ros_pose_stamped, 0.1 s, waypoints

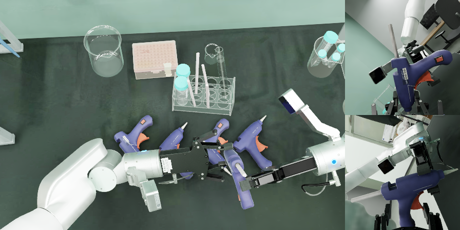R 338 -69 210, -25 96 -13, 37 -3 -93, 60. L 402 -40 197, 4 -98 17, -70 -15 -70, 31. Camera 68 78 1071, 44 -1 -90, -2 -100 0
right_pose: {position: {x: 0.3378, y: -0.0687, z: 0.2099}, orientation: {x: -0.718, y: -0.228, z: -0.035, w: 0.657}}
right_gripper: {position: 0.0601}
left_pose: {position: {x: 0.4019, y: -0.0402, z: 0.1968}, orientation: {x: 0.257, y: -0.589, z: 0.713, w: 0.279}}
left_gripper: {position: 0.0310}

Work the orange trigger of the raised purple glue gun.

right_pose: {position: {x: 0.3376, y: -0.0685, z: 0.2129}, orientation: {x: -0.718, y: -0.233, z: -0.040, w: 0.654}}
right_gripper: {position: 0.0198}
left_pose: {position: {x: 0.4016, y: -0.0399, z: 0.1964}, orientation: {x: 0.256, y: -0.590, z: 0.713, w: 0.279}}
left_gripper: {position: 0.0000}
